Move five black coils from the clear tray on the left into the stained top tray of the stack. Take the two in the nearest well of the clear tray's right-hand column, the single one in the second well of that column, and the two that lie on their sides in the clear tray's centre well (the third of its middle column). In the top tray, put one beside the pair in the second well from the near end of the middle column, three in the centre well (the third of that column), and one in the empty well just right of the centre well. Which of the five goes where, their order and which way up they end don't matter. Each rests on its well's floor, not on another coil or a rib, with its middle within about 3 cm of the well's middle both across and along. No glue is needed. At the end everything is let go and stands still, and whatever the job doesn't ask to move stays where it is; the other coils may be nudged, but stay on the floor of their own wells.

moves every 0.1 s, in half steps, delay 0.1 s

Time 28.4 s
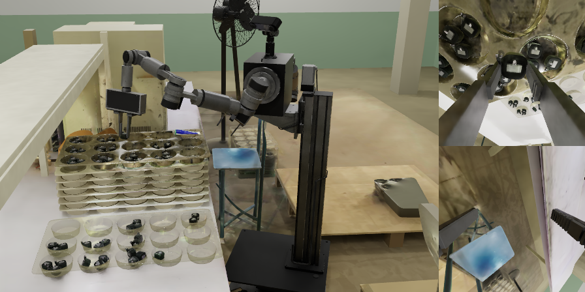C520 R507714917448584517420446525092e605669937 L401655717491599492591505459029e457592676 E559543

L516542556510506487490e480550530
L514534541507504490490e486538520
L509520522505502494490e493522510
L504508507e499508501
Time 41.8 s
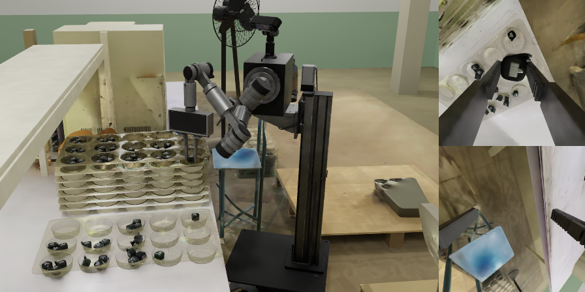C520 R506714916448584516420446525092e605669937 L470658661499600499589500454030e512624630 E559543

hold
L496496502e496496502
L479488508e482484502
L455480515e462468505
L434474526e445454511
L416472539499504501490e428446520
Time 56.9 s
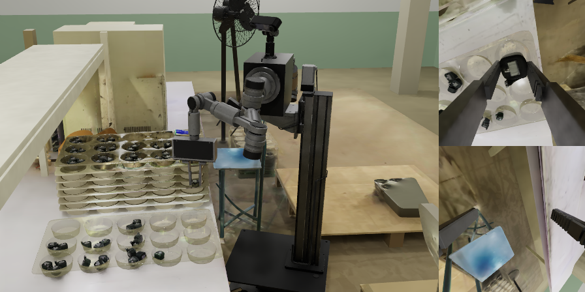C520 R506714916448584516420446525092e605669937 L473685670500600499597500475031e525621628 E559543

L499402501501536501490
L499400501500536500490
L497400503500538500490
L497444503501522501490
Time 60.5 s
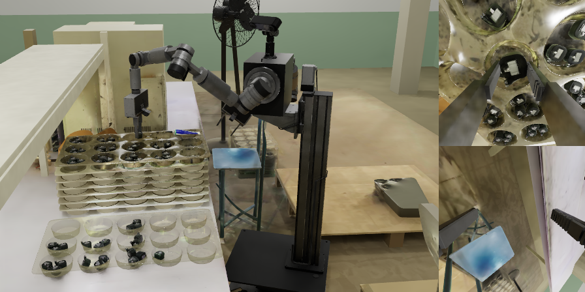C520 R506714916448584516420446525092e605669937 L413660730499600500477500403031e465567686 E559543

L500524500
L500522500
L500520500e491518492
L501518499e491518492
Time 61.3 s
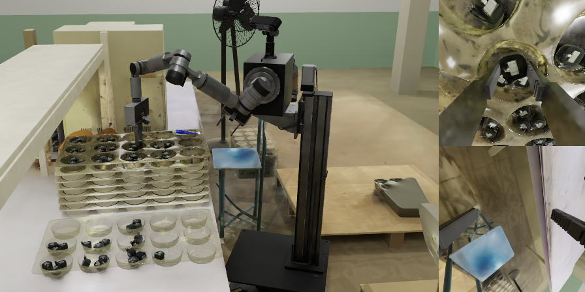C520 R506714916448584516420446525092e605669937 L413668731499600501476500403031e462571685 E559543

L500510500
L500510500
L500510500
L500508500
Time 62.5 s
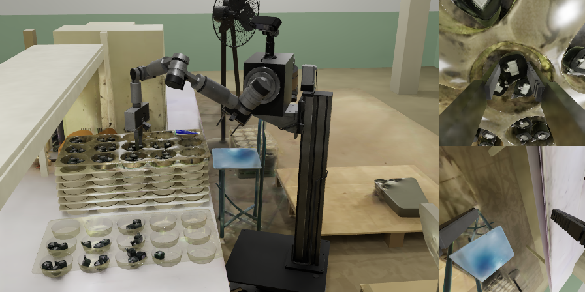C520 R506714916448584516420446525092e605669937 L413674731499600500476500403031e461574684 E559543

L499504499
L499504499
L500504500
L500504500
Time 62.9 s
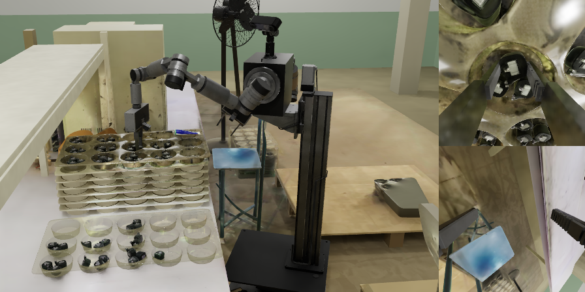C520 R506714916448584516420446525092e605669937 L413674731499600500476500403031e461575684 E559543

L500502500
L500504500
hold
hold
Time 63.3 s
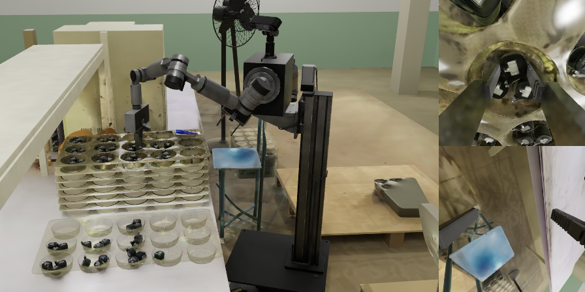C520 R506714916448584516420446525092e605669937 L413675731499600501476500403031e460575684 E559543

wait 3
L500498500500500500514
L500498500500500500508
hold
hold
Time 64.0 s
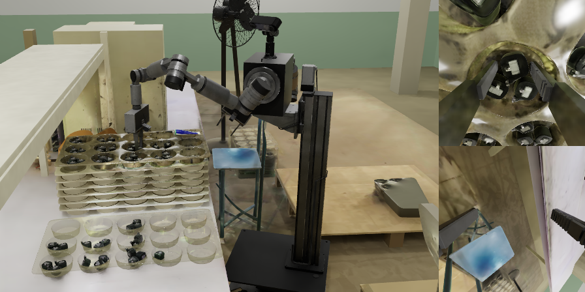C520 R506714916448584516420446525092e605669937 L413675731499600501476500403040e460575684 E559543

hold
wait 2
L500458500
L500416500
L500416465
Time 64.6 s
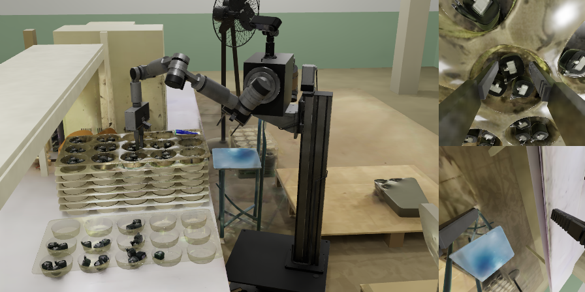C520 R506714916448584516420446525092e605669937 L413670730500600500477500403040e462574683 E559543

L504430426
L501462452
L500490489
hold
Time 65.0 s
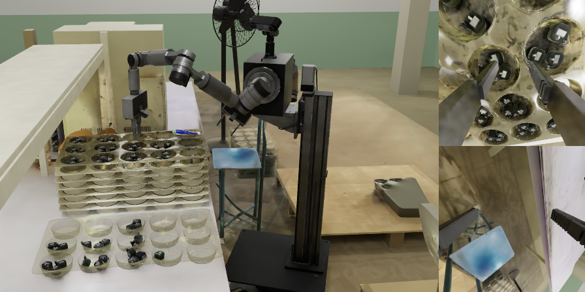C520 R506714916448584516420446525092e605669937 L413658721499600500477500403040e466570677 E559543

hold
hold
hold
L497500494e497506494
L488500478503492500500e497526475
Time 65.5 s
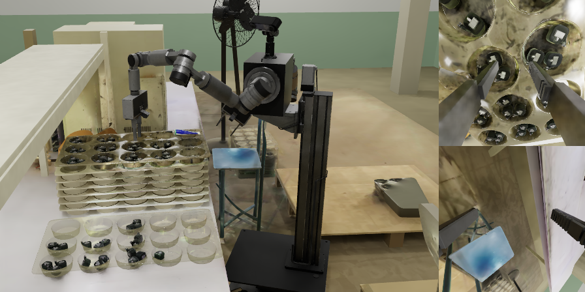C520 R506714916448584516420446525092e605669937 L413658720499600500477500403040e467571676 E559543

L479504450506480500500e499550449
L472508416506470503500e505572428
L473514381506460503500e517586415
L483520343504450501500e530594410
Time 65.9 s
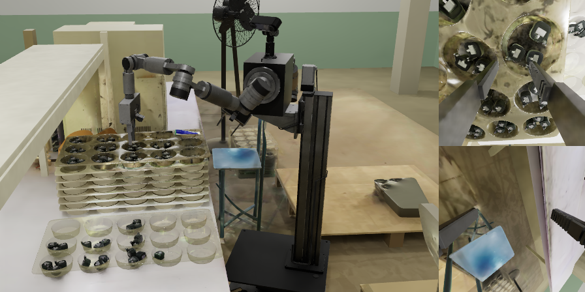C520 R507714917448584517420446525092e605669937 L408659707497600504493504400040e467582665 E559543

L503526316501442499500e547596409
L527532298500436497500e560590416
L551532299497436494500e568580427
L566528321496442493500e565562443
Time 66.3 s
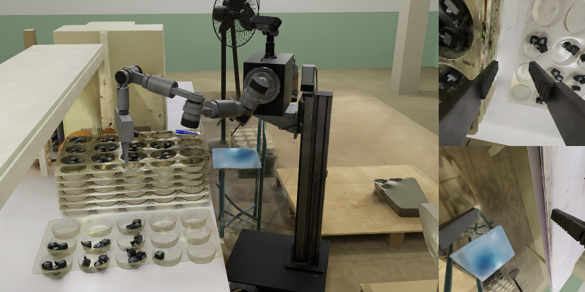C520 R507714917448584517420446525092e606669937 L410664668496600503538504407040e477601647 E559543

L565522364496454493500e555544459
L544512421497472497500e535524478
L519504471499490499500e515508490
L503500494
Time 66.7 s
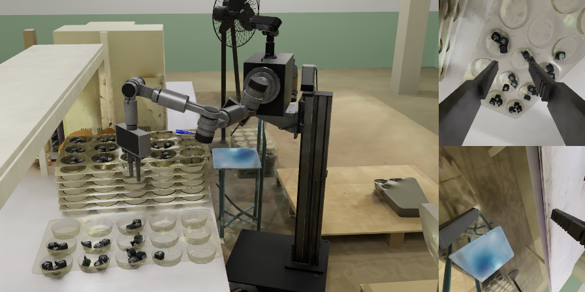C520 R506714916448584516420446525092e605669937 L422668642499600500564500423040e488610639 E559543

hold
hold
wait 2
L499512499500496500500e500502500
L491546495503486500500e501512499
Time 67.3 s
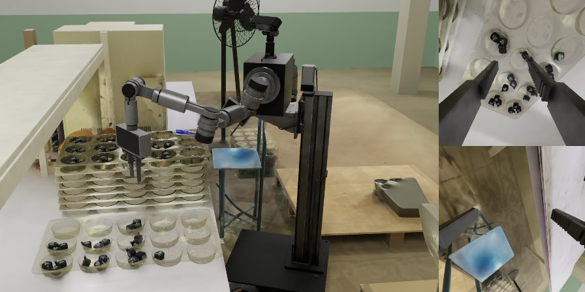C520 R506714916448584516420446525092e605669937 L422669642500600500564500423040e488611639 E559543

L487586488504474498500e500522500
L491616478503464497500e503530500
L501632465501458499500e507534498
L512634456499458499500e511534497
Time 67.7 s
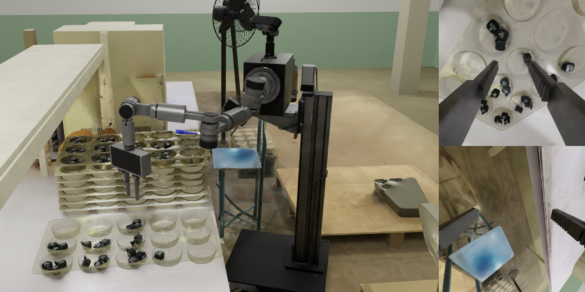C520 R506714916448584516420446525092e605669937 L419688638500600502579502439039e488616639 E559543

L520620450497462497500e510530498
L523596453496470499500e510522498
L518558470497480500500e508512497
L510520487499492499500e503504500
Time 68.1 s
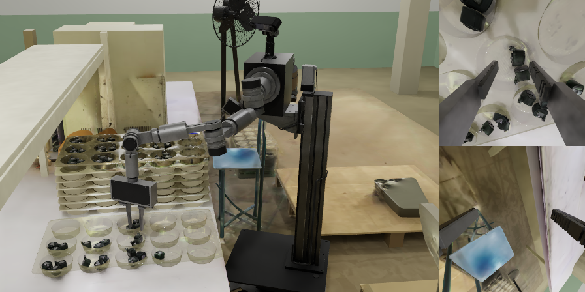C520 R506714916448584516420446525092e605669937 L423711628500600500592500462039e491621638 E559543

L503502497
hold
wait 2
L500506500500506500493
L499510499500510500493
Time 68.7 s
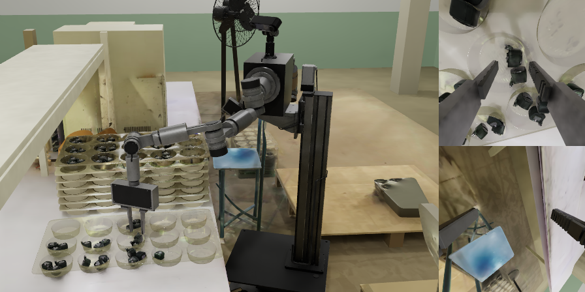C520 R506714916448584516420446525092e605669937 L423713627500600500593500463038e491622638 E559543

L499510499500510500500
L500506500500508500500
L500506500
L500506500
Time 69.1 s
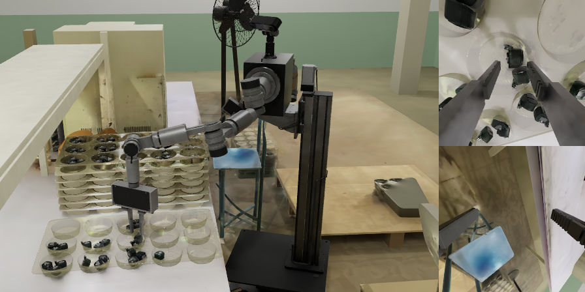C520 R506714916448584516420446525092e605669937 L423715627500600500590500457034e490622638 E559543

L500506500
L499506501
L500506500
L500506500
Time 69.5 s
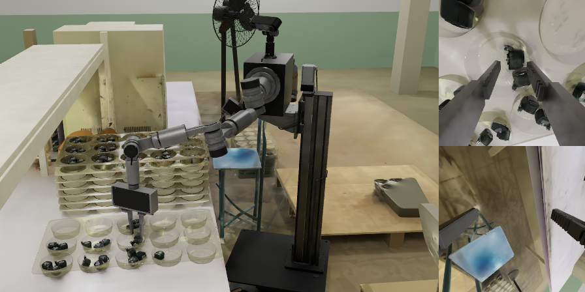C520 R506714916448584516420446525092e605669937 L423716627500600500590500457034e490623638 E559543

L500504500
L500504500
hold
L500504500
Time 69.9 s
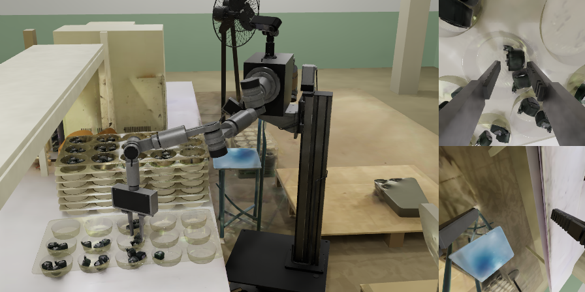C520 R506714916448584516420446525092e605669937 L423717627500600500590500457034e490623639 E559543

L500504500
L500504500
L500504500
L500504500
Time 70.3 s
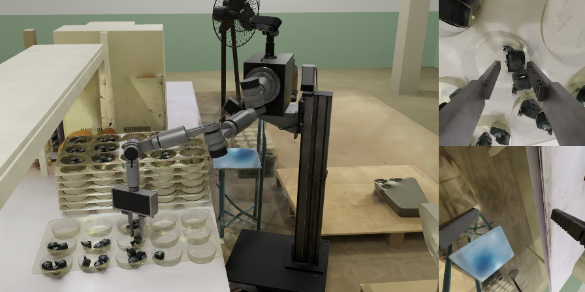C520 R506714916448584516420446525092e605669937 L423718627500600500590500457034e490623639 E559543

L500504500
L500504500
hold
hold
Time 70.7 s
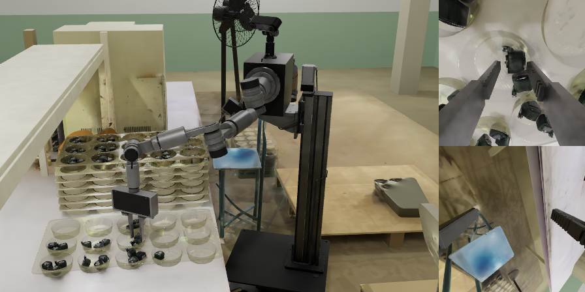C520 R506714916448584516420446525092e605669937 L423719627500600500590500457034e489623639 E559543

hold
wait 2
L500498500500500500467
L500500500500500500467
L499500501500500500477
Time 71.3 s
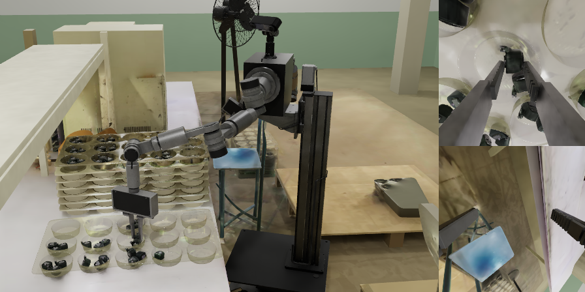C520 R506714916448584516420446525092e605669937 L423719627500600500590500457024e490623639 E559543

L500498500500500500478
L500498500500500500478
L501456501
L501412501
L497400506500482500490
L499400510500466500490
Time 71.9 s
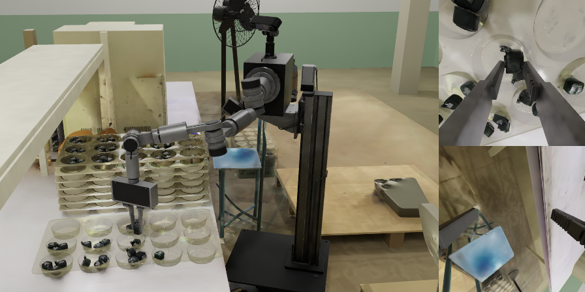C520 R506714916448584516420446525092e605669937 L423708628501600500592499460024e491621638 E559543

L501404525500464503490
L502408541500464503490
L506418555500464500490
L506428566500464500490
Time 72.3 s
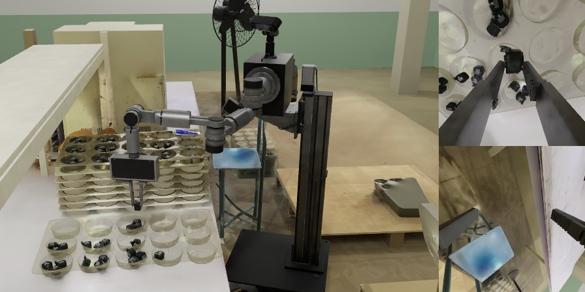C520 R506714916448584516420446525092e605669937 L424688635500600500599500488024e492618637 E559543

L509434572500464500490
L510438576500464500490
L509440578500464500490
L509442580500466500490
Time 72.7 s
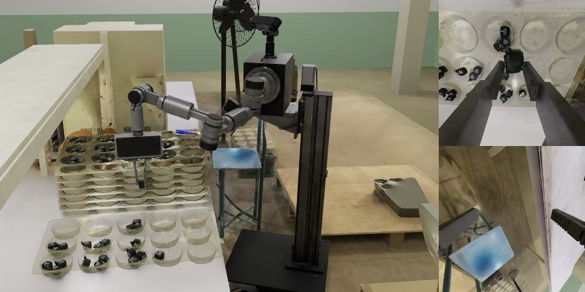C520 R506714916448584516420446525092e605669937 L426674650501600500598500518024e490616638 E559543

L509442580499466501490
L509442580499464501490
L509444580500464500490
L509444580500466500490
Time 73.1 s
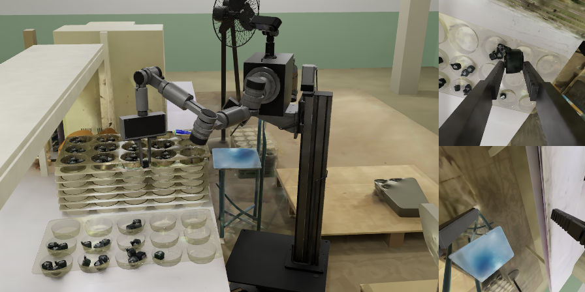C520 R506714916448584516420446525092e605669937 L428662668500600499589500546024e484613641 E559543

L505468547500482500490
L500492511
hold
hold
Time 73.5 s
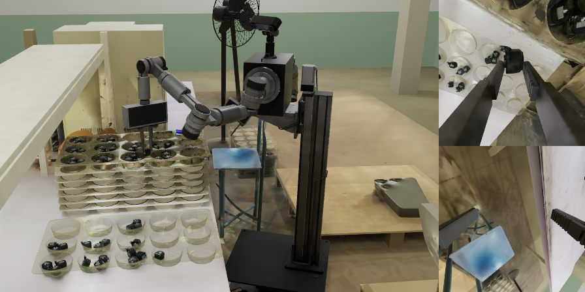C520 R506714917448584516420446525092e605669937 L429656678500600500584500554024e479610645 E559543

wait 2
L495498534500506503490e488494510
L489502619502520504490e454482540
L503512704502536504490e423466576
L538524733500542500490e415460598
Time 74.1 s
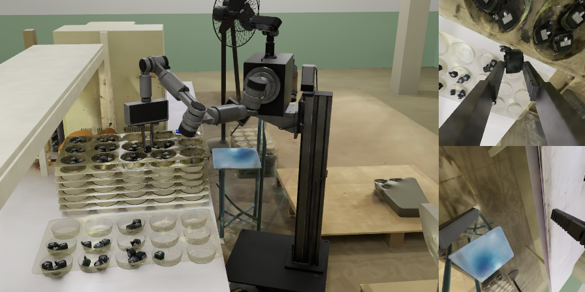C520 R506714916448584516420446525092e605669937 L428657694498600500588502547024e474608650 E559543

L566528701498538496490e427462599
L558522622498526496490e456474569
L525508543499510499490e485490527
L504500507
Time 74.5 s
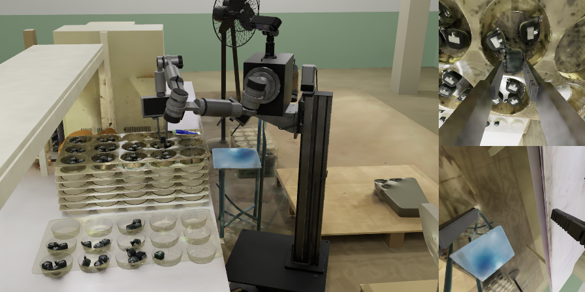C520 R507714917448584517420446525092e606669937 L438662730500600500597500524024e460602667 E559543

hold
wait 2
L499508501
L499516501
L499512499
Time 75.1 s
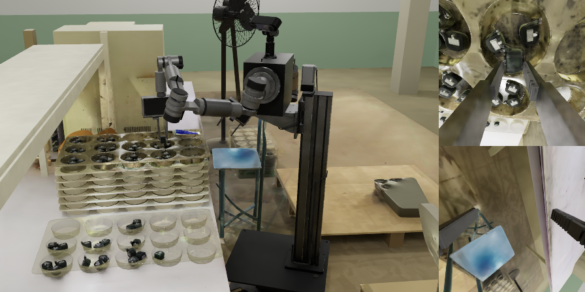C520 R507714917448584517420446525092e606669937 L438663731500600499597500524024e460602668 E559543

L499512499
L500514500
L500514500
L500512500
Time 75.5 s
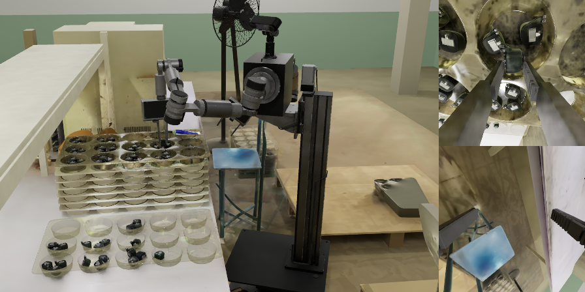C520 R507714917448584517420446525092e606669937 L438666730500600499597500525024e460604667 E559543

L500510500
L500510500
L500510500
L500508500
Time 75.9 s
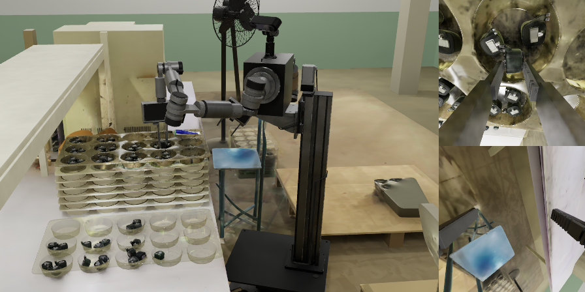C520 R507714917448584517420446525092e606669937 L438668730500600499597500525024e460605667 E559543

L500506500
L500506500
L500506500
L500504500
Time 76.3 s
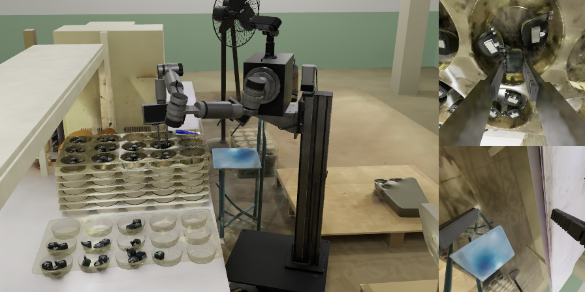C520 R507714917448584517420446525092e606669937 L438670730500600499597500525024e460606667 E559543

L500504500
L500504500
L500504500
L500504500
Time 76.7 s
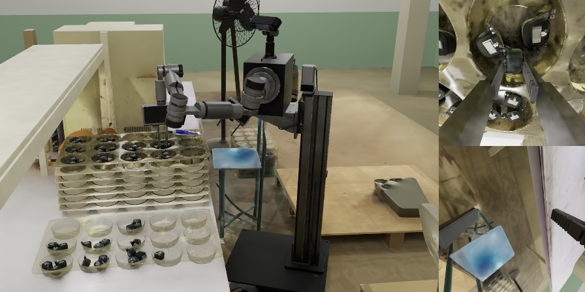C520 R507714917448584517420446525092e606669937 L438671730500600499597500524024e460606667 E559543

L500504500
L500504500
L500504500
L500504500
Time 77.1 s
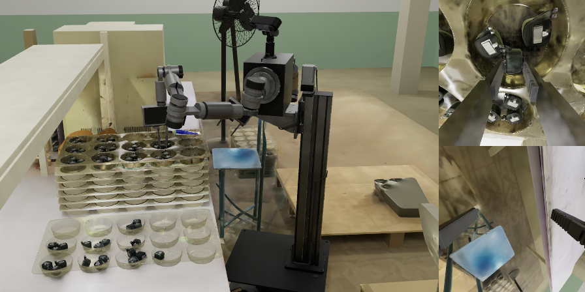C520 R507714917448584517420446525092e606669937 L438672730500600499597500524024e460607667 E559543

L500504500
L500504500
hold
hold
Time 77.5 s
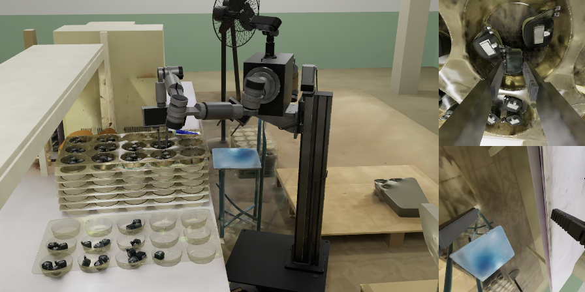C520 R507714917448584517420446525092e606669937 L438673730500600499597500524024e460607666 E559543

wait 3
L500500500500500500514
L500500500500500500506
hold
hold
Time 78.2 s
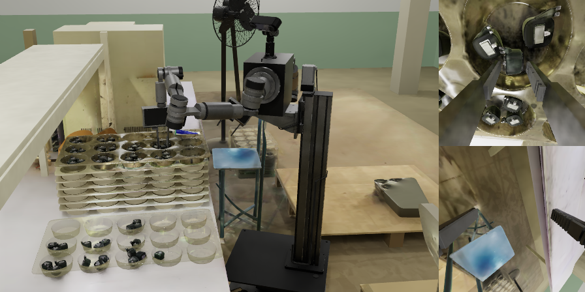C520 R507714917448584517420446525092e606669937 L438673730500600499597500525032e460607666 E559543

hold
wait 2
L500456500
L500414500
L492416465
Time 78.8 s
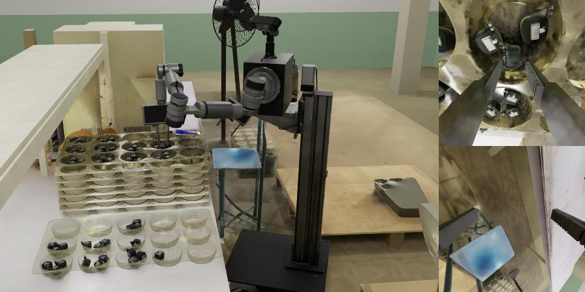C520 R507714917448584517420446525092e606669937 L438667730500600499597500525030e460605666 E559543

L484432427
L490462452
L498490490
hold
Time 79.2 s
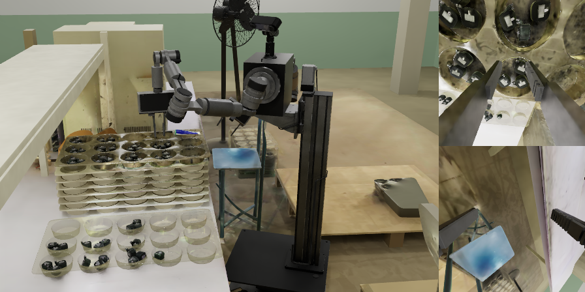C520 R506714917448584516420446525092e605669937 L436655720500600499597501525030e464601662 E559543

hold
hold
L488502489503498500500e504508493
L462506456506490503500e516526474
L436514407509480503500e531544452
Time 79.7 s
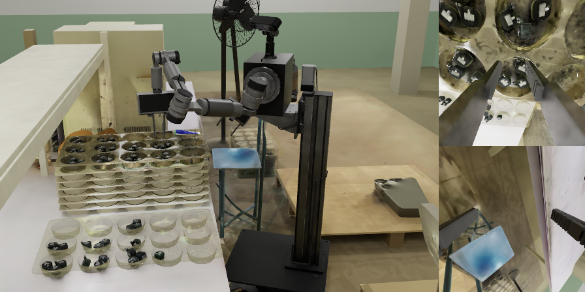C520 R506714917448584516420446525092e605669937 L434656719499600501597500526030e465603660 E559543

L428524352509470503500e550556438
L444536305501464501500e564558431
L474544276497462497500e573552434
L508544280494464495500e573540442
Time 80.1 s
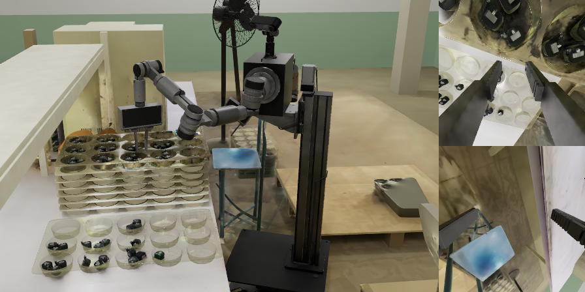C520 R507714917448584517420446525092e606669937 L421662684497600504589501546030e475613648 E559543

L531536315491470495500e564526455
L530520386494482495500e540514475
L514506459497492497500e514504491
L504500493
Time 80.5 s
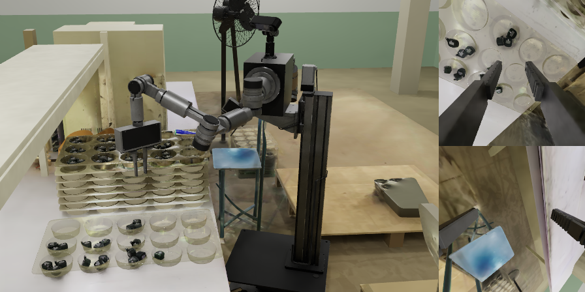C520 R506714916448584516420446525092e605669937 L426668651500600500578500563030e487619640 E559543

hold
hold
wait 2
L493510496503502500500e499502501
L478540488506502500500e496510504
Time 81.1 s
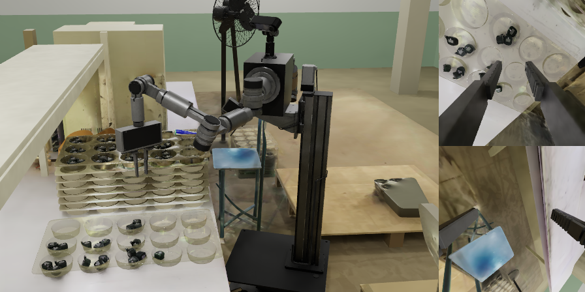C520 R506714916448584516420446525092e605669937 L426668650500600500578500562030e487619639 E559543

L465578470508500500500e494520506
L465610447508500500500e496530507
L475630424e499536507
L492638407497498500500e502538507
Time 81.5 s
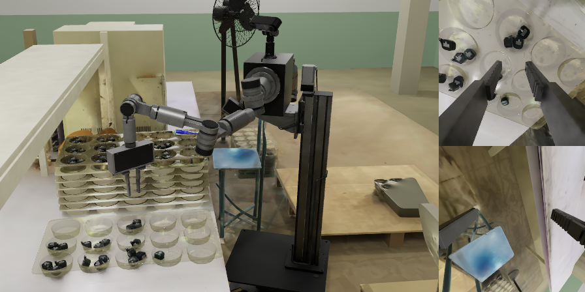C520 R506714916448584516420446525092e605669937 L419687641499600505579497562030e487624640 E559543

L513628399493498499500e506538506
L525604410491498497500e506530506
L521562443491498497500e506518503
L511522480e503506500
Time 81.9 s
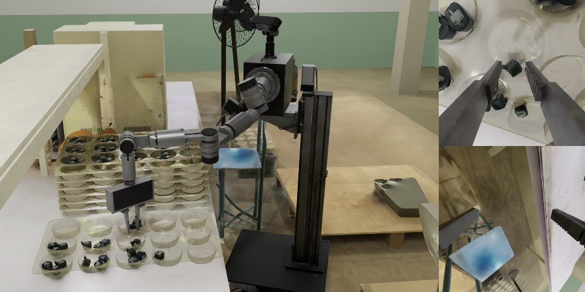C520 R506714916448584516420446525092e605669937 L421711622500600501578500563030e487631642 E559543

L503504497
hold
hold
hold
L503504500500496500510
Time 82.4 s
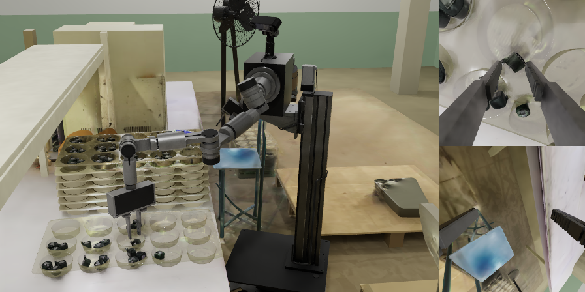C520 R506714916448584516420446525092e605669937 L422713620500600499577500563030e488632642 E559543

L504508501500492500510
L504510501500490500500
L504508501500492500500
L501506501
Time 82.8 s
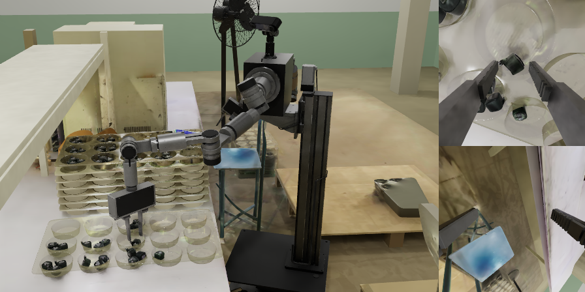C520 R506714916448584516420446525092e605669937 L422715621501600499574500567040e488632642 E559543

L500506500
L500506500
L500506500
L500506500
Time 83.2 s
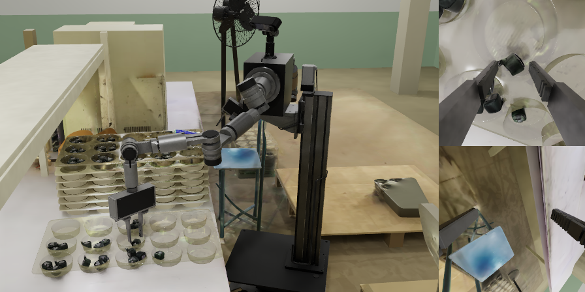C520 R506714916448584516420446525092e605669937 L422716621500600499573500568040e489632641 E559543

L500504500
L500504500
L500504500
L500504500
